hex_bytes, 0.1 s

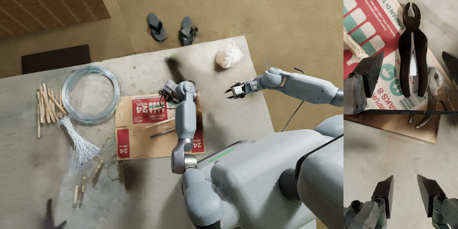R 337 1115 302, -52 86 -5, -32 -14 94, 31. L -21 1187 324, -30 94 18, 50 -1 87, 70. Camera 1262, 0 99 16, 100 0 0

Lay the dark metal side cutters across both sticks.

800800800800800800AEA7ED8177F67EF7F67F64E2
